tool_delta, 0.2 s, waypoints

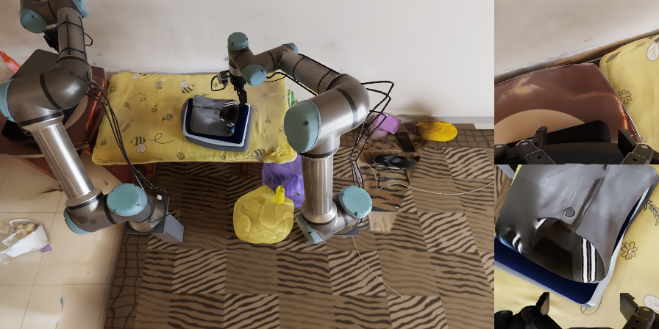R -35 964 793, -1 100 1, -30 -1 95, 88. L -820 902 973, -5 100 -5, 95 3 -32, 87. Camera 1168, 0 91 42, 100 0 0

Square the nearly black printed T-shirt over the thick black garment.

R500500500500500500499 L482500500496497501500
